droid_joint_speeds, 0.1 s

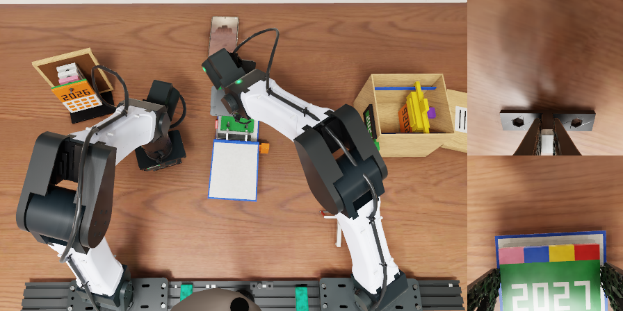R joints 36 130 95 -34 13 37, 442 7 28, 40 0 -92, -7 -100 -3, 79. L joints -15 107 59 -41 0 -31, 297 179 20, 0 0 -100, 30 -96 0, 7. Camera 3 20 883, 34 0 -94, 0 -100 0

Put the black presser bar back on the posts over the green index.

[-0.01, 0.01, 0.02, 0.01, 0.00, 0.00, 0.59, 0.00, 0.00, 0.00, 0.00, 0.00, 0.00, 1.00]
